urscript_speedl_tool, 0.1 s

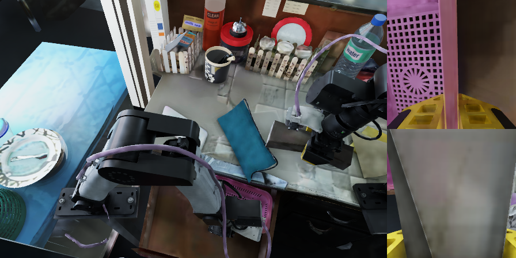R 303 528 299, -19 98 8, 38 0 92, 63. L 125 744 162, 31 95 9, -34 20 -92, 8. Camera 651, 2 84 55, 100 -2 0

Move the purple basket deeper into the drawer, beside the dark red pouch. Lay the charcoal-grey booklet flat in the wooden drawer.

speedl(in_tool([0.006, -0.004, -0.005, 0.00, 0.00, 0.00]), a=5) # right
rq_move(195) # right
speedl(in_tool([-0.002, -0.104, 0.022, 0.00, 0.00, 0.00]), a=5) # left
rq_move(255) # left
